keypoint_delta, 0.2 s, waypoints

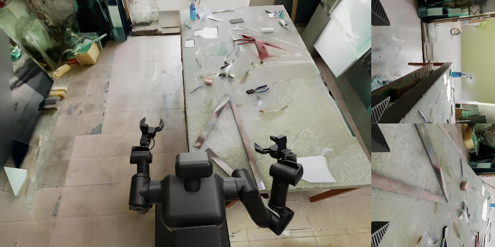R 456 1126 545, -30 59 75, 92 -3 39, 108. L -247 1213 771, 9 24 97, 100 2 -9, 108. Camera 1316, -1 86 51, 100 1 0

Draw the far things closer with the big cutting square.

R496532521490491494486501502
